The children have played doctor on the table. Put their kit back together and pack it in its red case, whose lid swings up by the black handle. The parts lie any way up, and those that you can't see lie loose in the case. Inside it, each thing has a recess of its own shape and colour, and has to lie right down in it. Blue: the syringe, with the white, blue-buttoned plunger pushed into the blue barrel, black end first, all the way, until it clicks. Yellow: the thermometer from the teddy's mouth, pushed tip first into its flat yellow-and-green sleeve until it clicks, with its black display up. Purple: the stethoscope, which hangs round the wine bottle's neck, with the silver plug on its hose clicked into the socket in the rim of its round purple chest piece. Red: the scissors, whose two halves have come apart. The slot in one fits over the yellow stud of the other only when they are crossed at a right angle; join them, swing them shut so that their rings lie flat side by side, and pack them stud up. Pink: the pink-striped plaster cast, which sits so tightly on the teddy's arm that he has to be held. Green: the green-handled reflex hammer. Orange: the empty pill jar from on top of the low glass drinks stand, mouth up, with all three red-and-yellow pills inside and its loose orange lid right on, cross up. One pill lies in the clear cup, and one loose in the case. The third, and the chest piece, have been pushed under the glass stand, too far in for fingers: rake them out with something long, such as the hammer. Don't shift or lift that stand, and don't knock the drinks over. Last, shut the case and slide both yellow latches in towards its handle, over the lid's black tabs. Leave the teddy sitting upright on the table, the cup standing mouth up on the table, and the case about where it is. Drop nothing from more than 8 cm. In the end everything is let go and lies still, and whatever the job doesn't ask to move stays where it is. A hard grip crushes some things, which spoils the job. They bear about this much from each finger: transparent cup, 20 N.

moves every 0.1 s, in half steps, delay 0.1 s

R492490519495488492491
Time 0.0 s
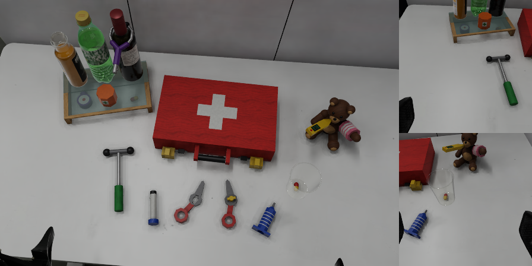C565 R572679269504546589599511490100 L420680284508556582600496493100

R483480536491474485491
R467480559485454471480
R454482574485442463485
R444500577486434459477
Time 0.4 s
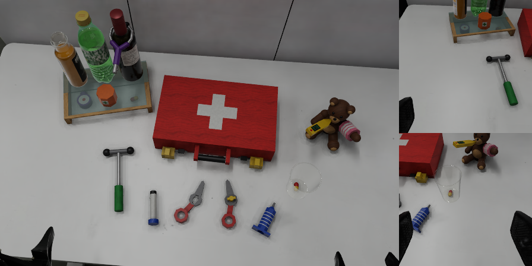C565 R569677275495553585600502504081 L420680284508556582600496493100

R438512572488432459484
R431522566492430459477
R429528564492430459484
R422530569495430460478
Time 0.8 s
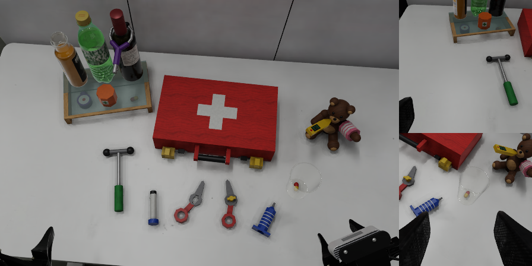C565 R559681285478564574589482542051 L420680284508556582600496493100

R414530574495430462485
R411528584497436466485
R409528590497442470491
R412532594500450474495
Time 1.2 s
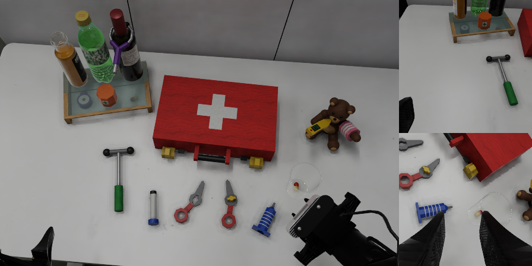C565 R546687297467574559562470573028 L420680284508556582600496493100

R412536596500456478500
R416544594498464482500
R418550591499468484500
R421560587499472486500
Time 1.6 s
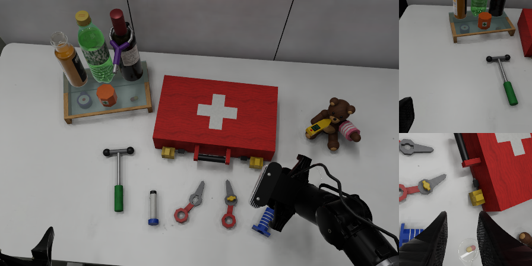C565 R532695312464580547538466586025 L420680284508556582600496493100

R421566583499474486500
R425574579499476488500
R426580575499478488500
R437576562501482490500
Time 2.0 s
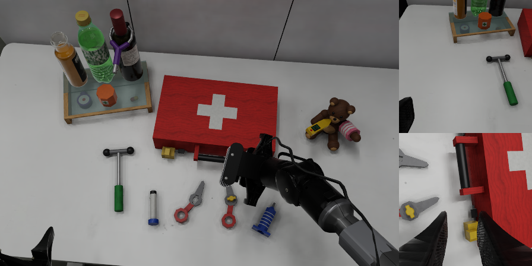C565 R520707325465585540523466591025 L420680284508556582600496493100

R446568551501484492500
R461552538502488496500
R471538531502490496500
R481520518
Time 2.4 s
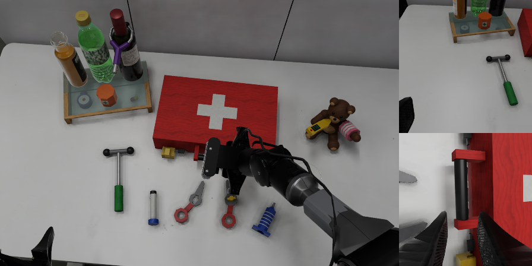C565 R512718332465587536514466593025 L420680284508556582600496493100

R487508511
R493502507
R495502506
R496502504
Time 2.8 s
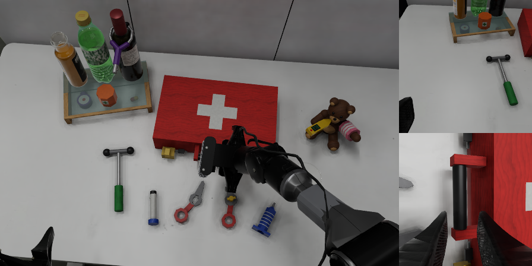C565 R511719334465587536512466593025 L420680284508556582600496493100

R496502504
R496502504
hold
hold
hold
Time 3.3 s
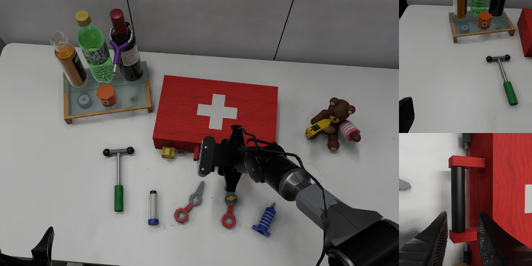C565 R510720334465587536512466593025 L420680284508556582600496493100

hold
R492516505
R485530507
R485530507
R487528509
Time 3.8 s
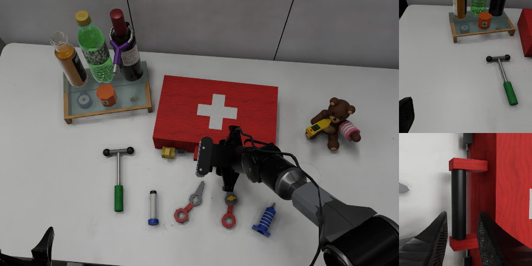C565 R509723335465587536511466593025 L420680284508556582600496493100

R489522509
R491520509
R493518507
R493516507
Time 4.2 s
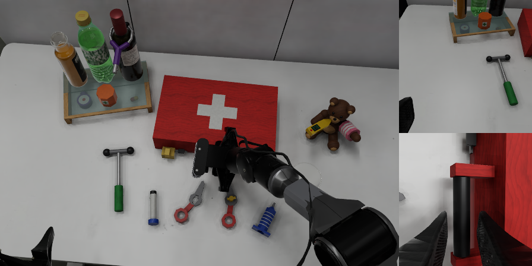C565 R507727336465587536511466593025 L420680284508556582600496493100

R493514507
R494508505
R496508504
R496510504
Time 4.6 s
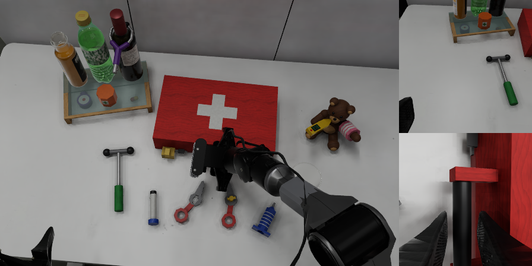C565 R506729337465587536511466593025 L420680284508556582600496493100

R496508504
R498504502
hold
hold
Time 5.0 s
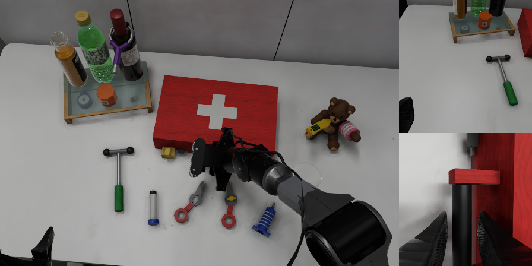C565 R506730338465587536511466593025 L420680284508556582600496493100

R500500500500500500495
R500500500500500500495
R500500500500500500490
R500500500500500500490
R500500500500500500491
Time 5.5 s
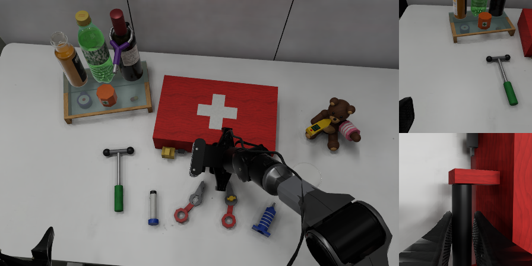C565 R506730338465587536511466593016 L420680284508556582600496493100

R500498502500500500493
R500498502500500500495
R500498502500500500495
R500498502500500500505
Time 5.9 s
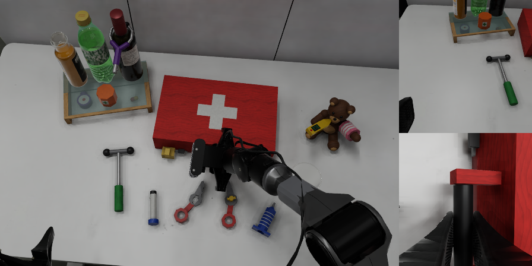C565 R506730337465587536511466593015 L420680284508556582600496493100

hold
hold
hold
R501478506504500500500
R503456510510500499500
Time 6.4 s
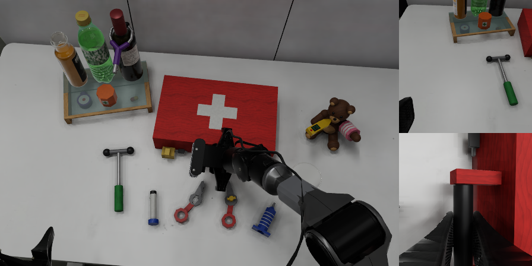C565 R506730337465587536511466593015 L420680284508556582600496493100

R504432518514500501500
R504410526520500500500
R505394540524500500500
R508384551528502500500
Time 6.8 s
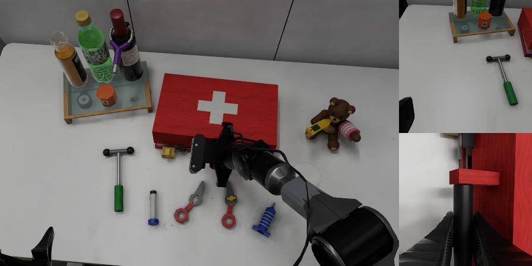C565 R506723339466585540510462592015 L420680284508556582600496493100

R510380563530500499500
R511380575532500499500
R512384587534500499500
R512392597536500499500
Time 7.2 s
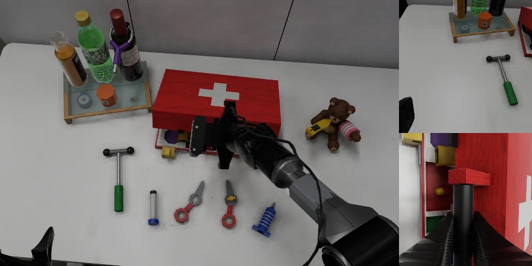C565 R507707348467581549509451587015 L420680284508556582600496493100

R513406603534500499500
R513420601530502499500
R512442593524502498500
R512454587522502498500
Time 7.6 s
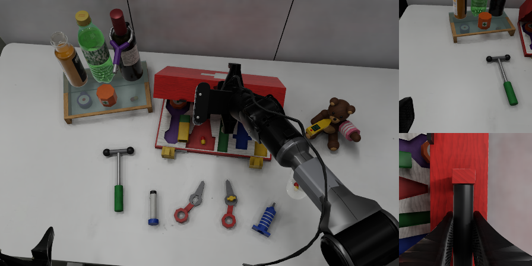C565 R508691365468570563508435576015 L420680284508556582600496493100

R510466571518502498500
R510474571516502499500
R511476575516502501500
R508482566514500501500
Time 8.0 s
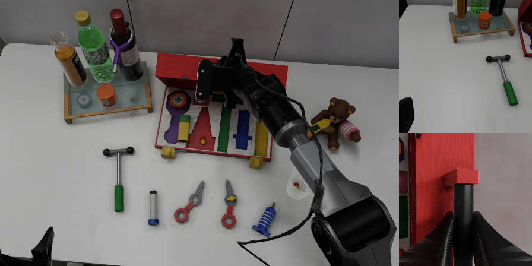C565 R510686378469564571508427568015 L420680284508556582600496493100

R508486564514500501500
R508488566516500501500
R504492548512500501500
R504494546510500501500
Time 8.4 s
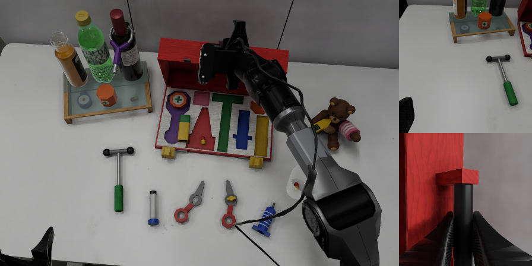C565 R511684389469558576507422562015 L420680284508556582600496493100

R506496544510502501500
R503498538508502501500
R505498530506502501500
R504500528506502501500
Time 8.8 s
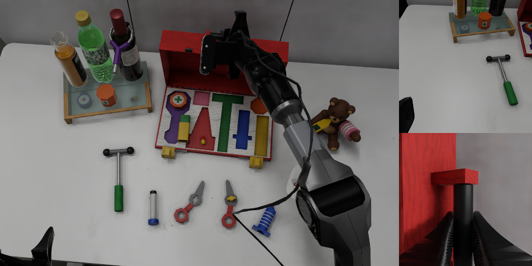C565 R512684396470554579506419558015 L420680284508556582600496493100

R504500518
R503500516
R503500516504500502500
R504500518
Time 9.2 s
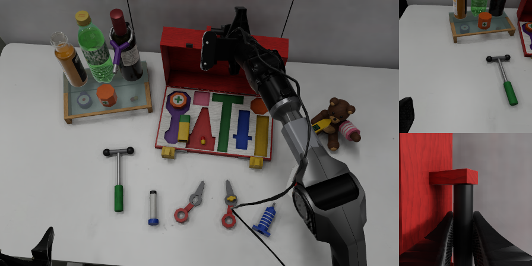C565 R512684399470552580506417556015 L420680284508556582600496493100

R503500516
R502500518504500502500
R501500516
R503500512
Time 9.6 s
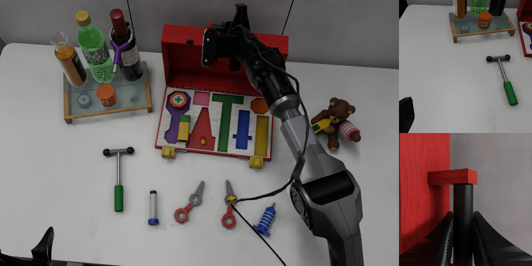C565 R513684403470550581506416554015 L420680284508556582600496493100

R503500506
hold
R500498498500502502514
R500498498500502502508
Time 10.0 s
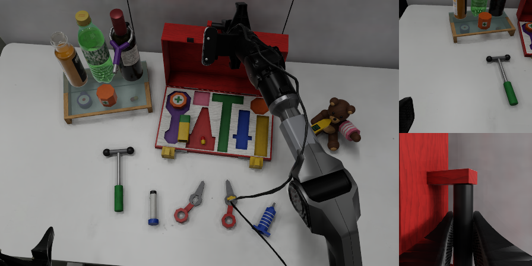C565 R513685404470549581506416553017 L420680284508556582600496493100

hold
hold
hold
hold
